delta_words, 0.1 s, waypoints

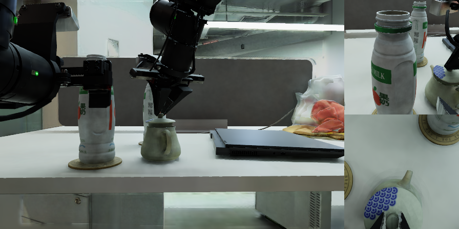R -23 6 461, -30 86 42, 80 -1 60, 13. L -151 -24 350, 11 8 99, 99 -1 -11, 87. Camera 108, 0 3 100, 100 0 0

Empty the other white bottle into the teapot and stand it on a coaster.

R down 10 tipaway 0 close 13 L left 1 down 3 near 2 tipnear 1 open 1
